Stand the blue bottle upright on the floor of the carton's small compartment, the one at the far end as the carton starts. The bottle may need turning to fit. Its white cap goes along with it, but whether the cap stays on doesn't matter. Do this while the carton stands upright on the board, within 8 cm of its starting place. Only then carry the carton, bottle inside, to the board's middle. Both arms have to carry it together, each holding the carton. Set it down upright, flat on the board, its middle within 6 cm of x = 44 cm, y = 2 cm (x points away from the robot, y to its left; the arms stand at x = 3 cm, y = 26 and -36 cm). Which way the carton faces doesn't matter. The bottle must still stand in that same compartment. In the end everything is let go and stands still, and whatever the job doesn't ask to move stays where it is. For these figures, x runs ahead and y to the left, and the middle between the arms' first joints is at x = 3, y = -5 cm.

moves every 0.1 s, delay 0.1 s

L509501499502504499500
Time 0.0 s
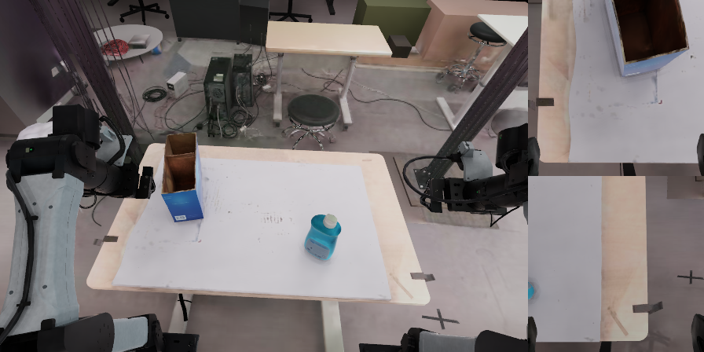C550 R604626339501588548600501498098 L425626344499588547600501499098

L517502497504508497500
L539505493508518493500
L559504489512528490500
L573505485515535487500
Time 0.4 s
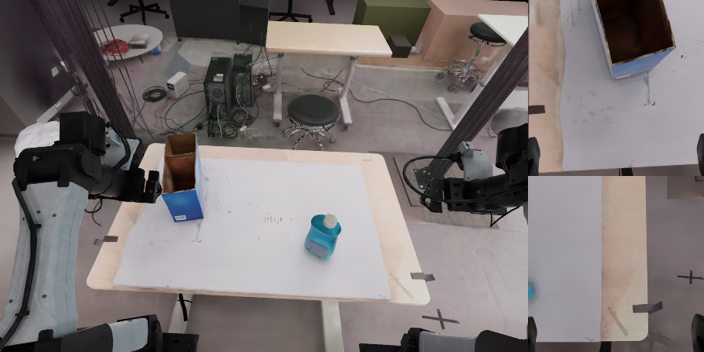C550 R604626339501588548600501498098 L431628344506586551599499490098

L578506483516537485500
L581507482515539484500
L582508480513540484500
L582509479513540485500
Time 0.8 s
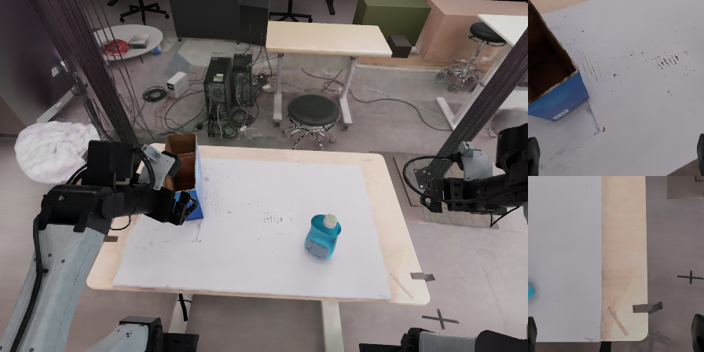C550 R604626339501588548600501498098 L455630341538572559588493452098

L581510478512539485500
L579512477512537486500
L578514477511536487500
L576518478509533489500
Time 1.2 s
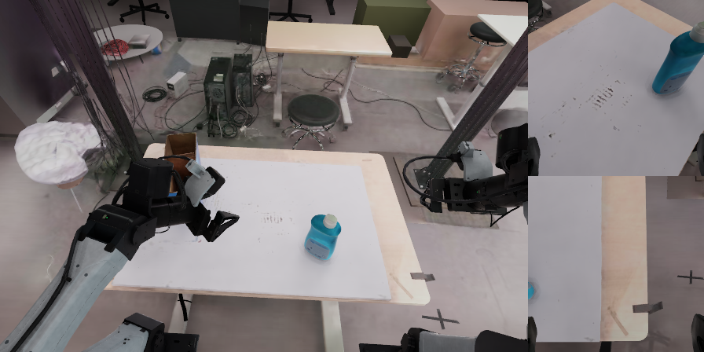C550 R604626339501588548600501498098 L482633338570553548560494420098

L574521481508531490500
L571530487504525494490
L568535492502519496490
L559537497500511499489
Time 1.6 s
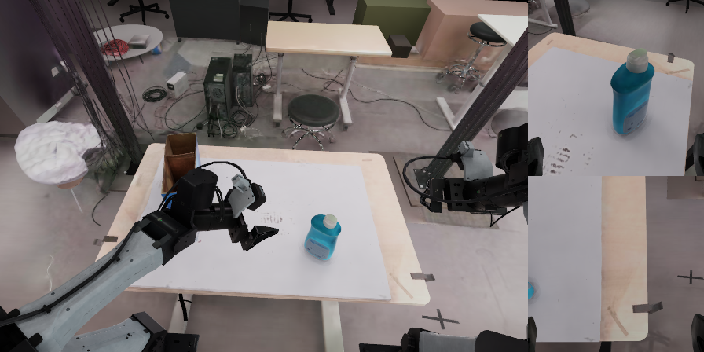C550 R604626339501588548600501498098 L508639335587539529532501405091

L549537501498505501493
L533528504497500501494
L522520505497498501500
L511508504
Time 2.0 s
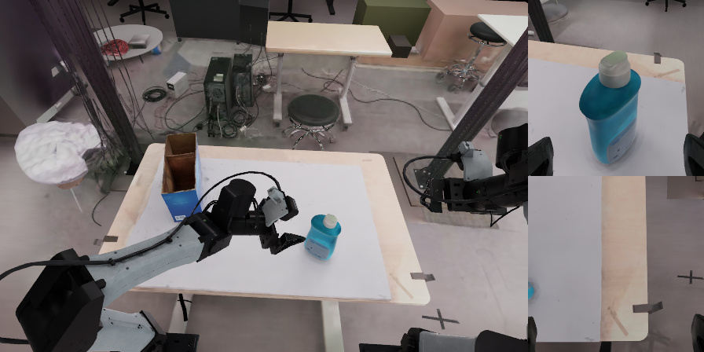C550 R604626339501588548600501498098 L524650335590538521523500403081

L506502502
L503497502
L503497501
L503497501
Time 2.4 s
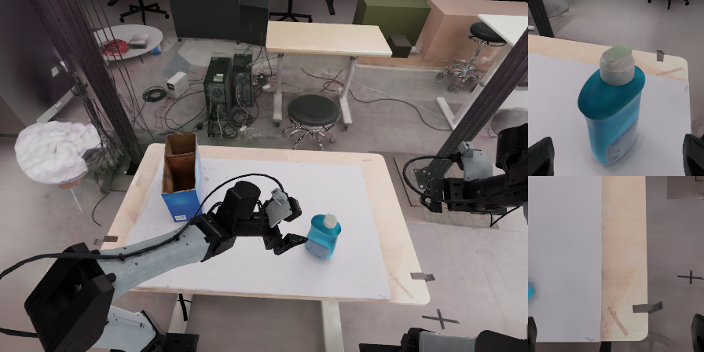C550 R604626339501588548600501498098 L525652336589540522524499403080

L503497500
L502498500
L501497501
L501497501
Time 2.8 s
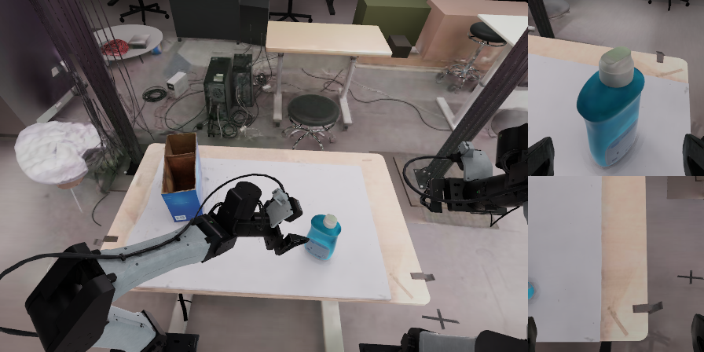C550 R604626339501588548600501498098 L525652336589539522525499403080

L501497501
L501497501
L501497501
L501497501
L500498501
hold
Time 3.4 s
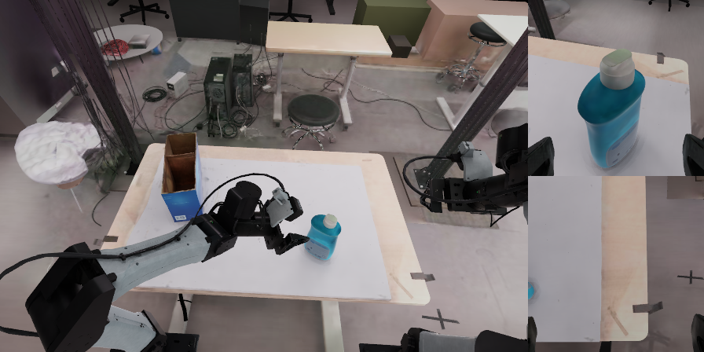C550 R604626339501588548600501498098 L526652336589539523525499403080

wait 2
L504501501
L509501502
L520504505
L528505506
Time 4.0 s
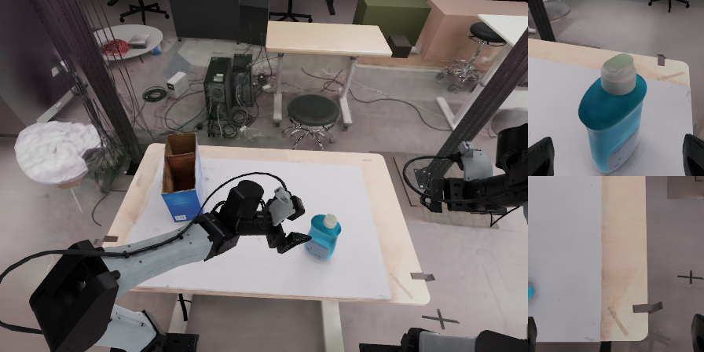C550 R604626339501588548600501498098 L529651337590538522524500403080

L534506508500499501493
L535506509499499501493
L532505510500498501491
L528504509500498500494
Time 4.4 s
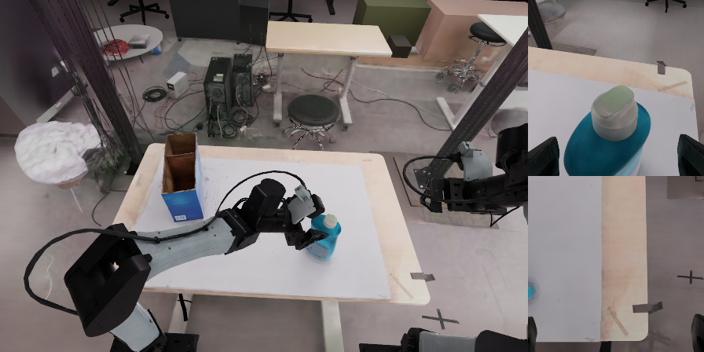C550 R604626339501588548600501498098 L541653340590539521523500403071

L520503506500498500495
L514502505
L507502503
L503501501
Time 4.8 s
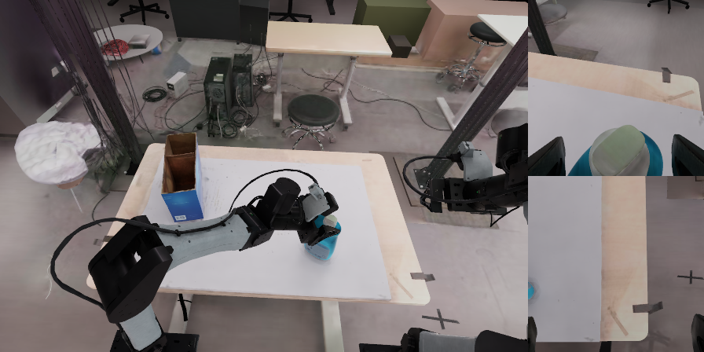C550 R604626339501588548600501498098 L546653341590538522524500403067

L501502500
L500502500
L500502500
L500502499
L500502499
L500502500
L500502500
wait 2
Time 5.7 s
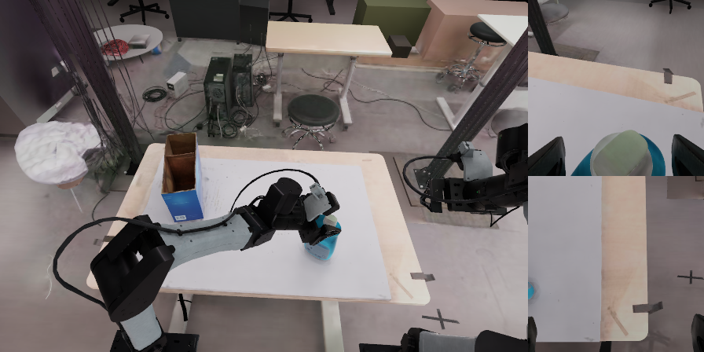C550 R604626339501588548600501498098 L547654341590539522524500403067

hold
hold
L500501500500500500460
L500501500500500500460
L500501500499500500460
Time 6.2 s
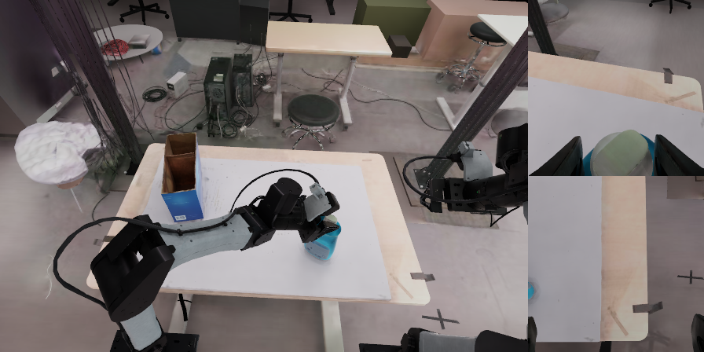C550 R604626339501588548600501498098 L547654341590539522524500403033

L500501500499500500467
L500500500500500500467
L500501500500500501467
L500490500
L500479500
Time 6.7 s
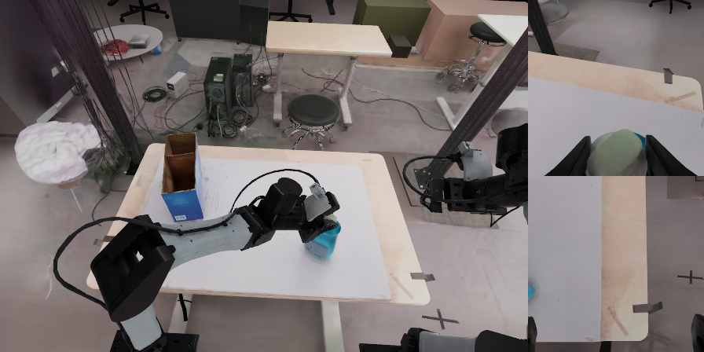C550 R604626339501588548600501498098 L547654341589539522524499403033

L496455503500499499490
L492430506502497497490
L475415519505489494490
L458407529508481492490
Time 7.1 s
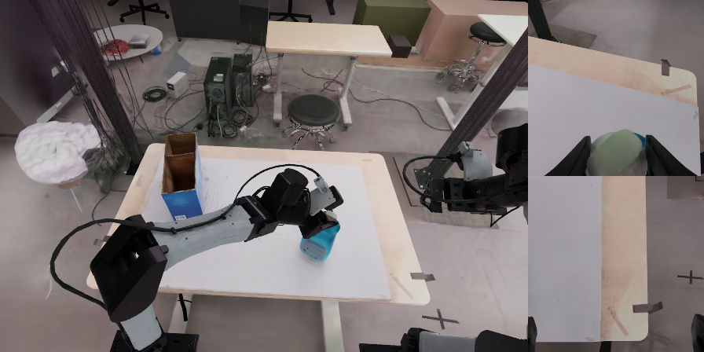C550 R604626339501588548600501498098 L546649342586547521526496404033

L441417541508474493490
L433430547507469495490
R491502503502498501500 L429444549505468496490
R483505505504495502500 L428449548505467496490
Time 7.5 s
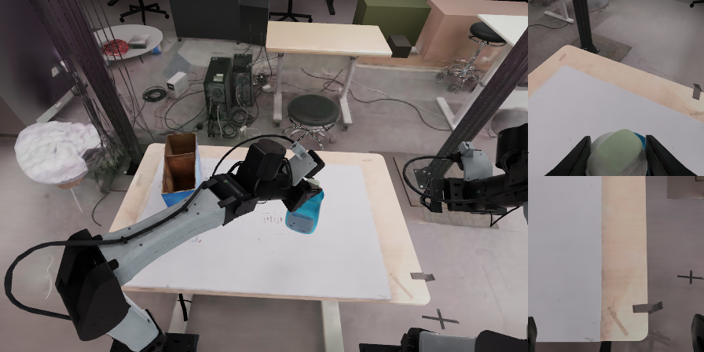C550 R603626339501588548600501498098 L527628355577544546552498415033

R462510511510489506500 L426449547505467496490
R444511515515485509500 L425447545506466497490
R429514515517481512500 L424446544506466497490
R424516514516480514500 L423446543507466497490
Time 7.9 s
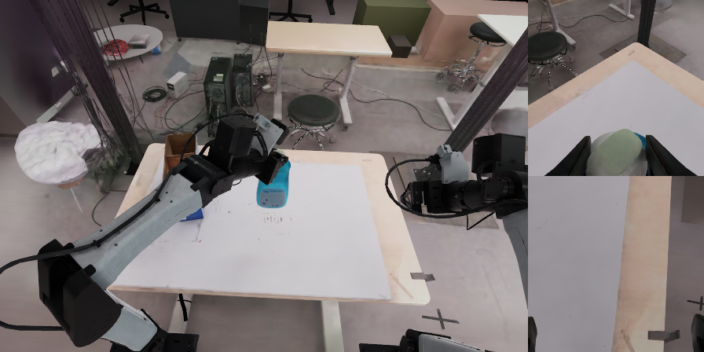C550 R592630344491581558599503511098 L509620369559545567575499434033

R424519514515480514500 L422449543507467497490
R425520513514480514500 L422456544505468498490
R425521512513480514500 L423467545503470499490
R426521511513479513500 L424476546502472499490
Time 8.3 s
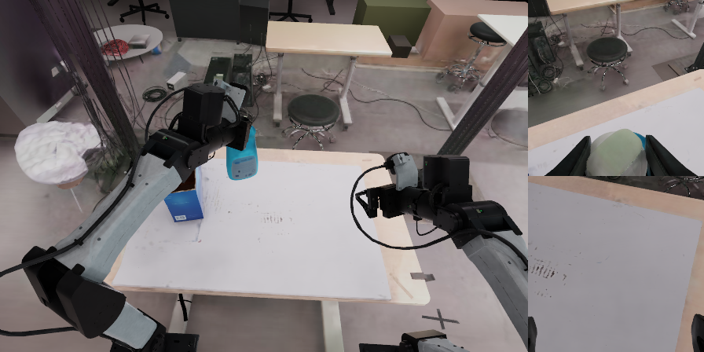C550 R567636353467563570593509536098 L485606384534541585593500463033

R426521511513479512500 L424480545503474500490
R427525511512478511500 L423482543503476500490
R427530511510478510500 L423485541503479500490
R427531511510478510500 L424488541503482500490
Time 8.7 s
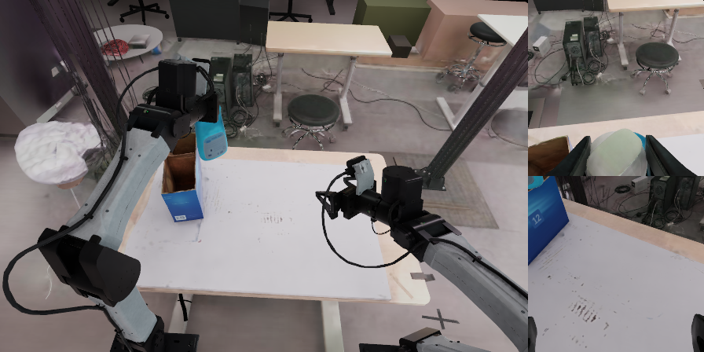C550 R539641361440538571579509561098 L459603403506541591600500493033

R427530510511477509500 L430491537502485500490
R427531510511477508500 L437494533502487500490
R433530507510478507500 L454498524502491500490
R439526506509480506500 L467501516502494500490
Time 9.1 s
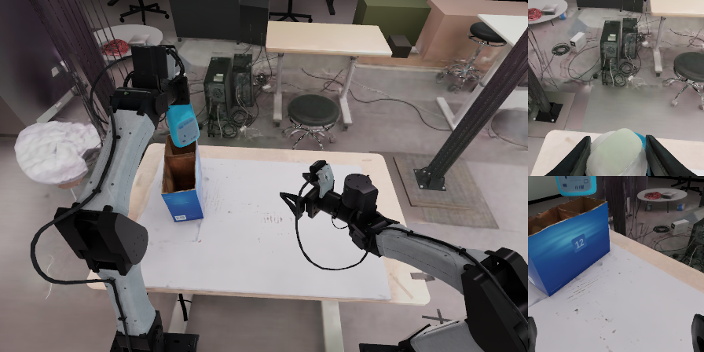C550 R518649366424520562564506576098 L439604415492541591600500508033

R453510505509484505500 L482504506503497500490
R464497504509488504500 L490504501504499500490
R478491501507492503500 L493504496
R486490500505494502500 L494497490
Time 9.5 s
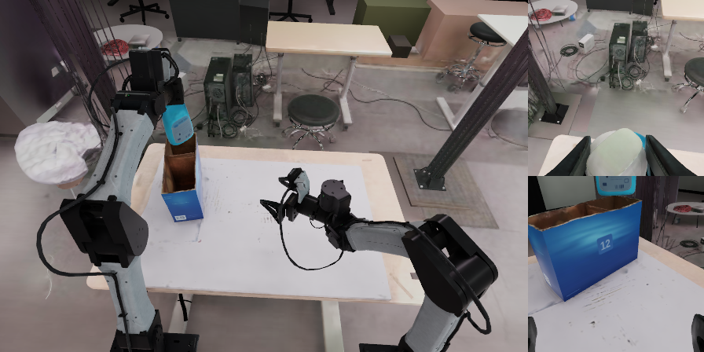C550 R505657368416513552553503585098 L434610420489541591599500512033

R490491499504496502500 L493483489503499500490
R491490500504497502500 L493482489504499501490
R492491500503497501500 L493482489504499500490
R492492500503497501500 L493482489503499500490
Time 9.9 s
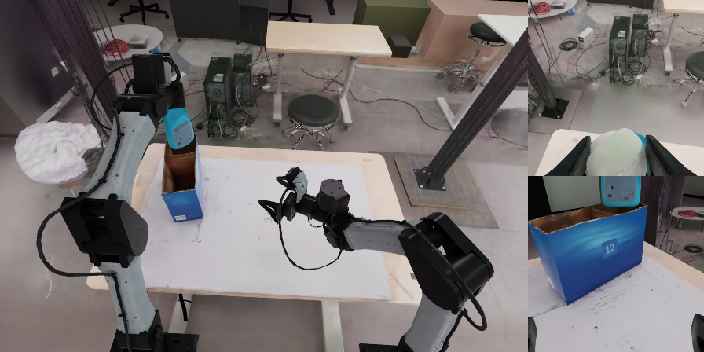C550 R504656368414511550551503586098 L434612420489542590599501512033

R493494500503498501500 L494483490503500500490
R495498499 L496487493
R498499499 L499494497
R500498500
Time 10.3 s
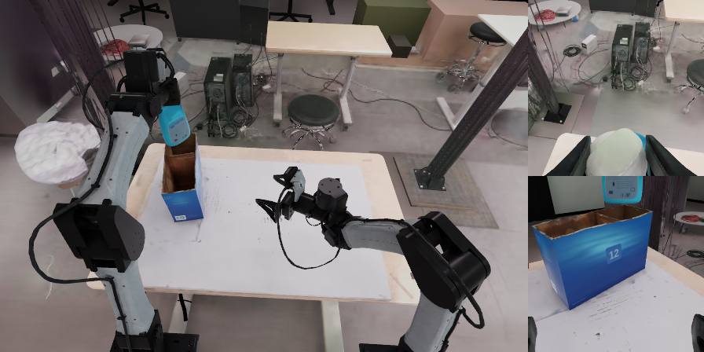C550 R502655368413510549549501587098 L432606417488539591599500513033

R500498501 L501505502
R500498501 L501505502
L501505502
L501504502
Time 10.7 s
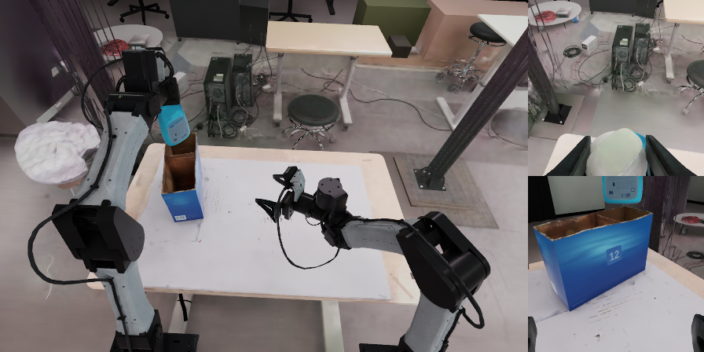C550 R502654368413509549549501587098 L432606417488539591599500513033

L501504502
L501503502
L501503502
L501503502
L500503502
L501506504
L502509506
L502516506
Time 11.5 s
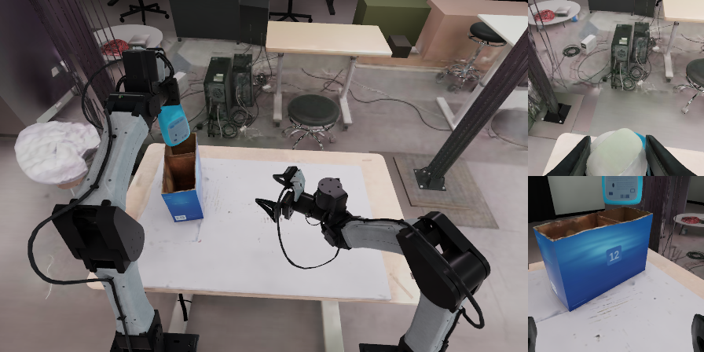C550 R502654368413509549549501587098 L432606417488539591599500513033

L502523506
L502529503
L502524500
L502527497
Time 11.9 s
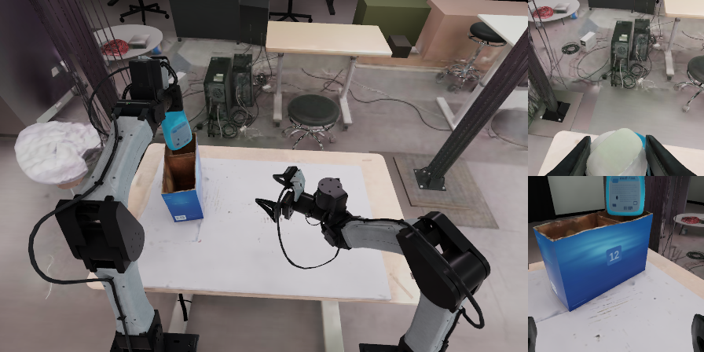C550 R502654368413509549549501587098 L432616420488541590599500513033

L502530494
L501536492
L502539492
L501542492
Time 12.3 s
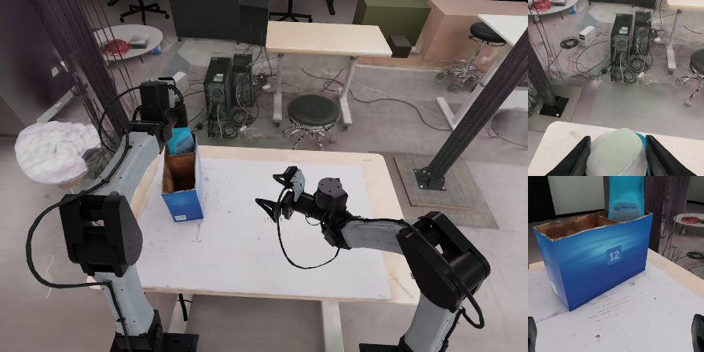C550 R502654368413509549549501587098 L432630420488541591599500513033

L501544492
L501536492
L502529494
L502519496
